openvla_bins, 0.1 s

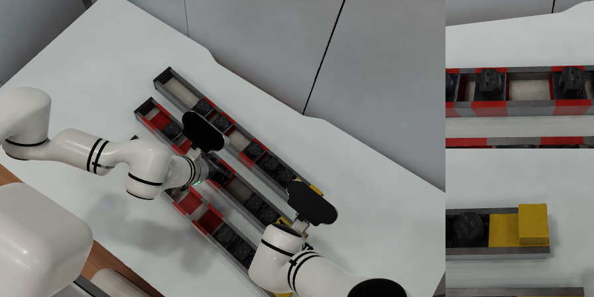R 160 194 922, 24 15 96, 73 63 -28, 32. L -7 44 976, 35 1 94, 73 63 -28, 44. Camera 990, 0 -41 -91

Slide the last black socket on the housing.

128 128 128 128 128 128 78 129 131 129 127 127 128 119
